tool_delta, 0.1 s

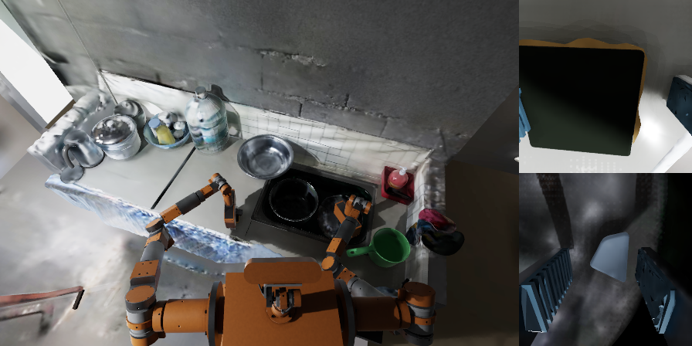R 407 1416 587, 9 99 -8, 38 -11 -92, 45. L -162 1328 613, 0 100 -1, 4 -1 -100, 84. Camera 1493, -2 83 56, 100 2 0

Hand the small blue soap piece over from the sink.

R499501513500500500489 L499495490500499500504
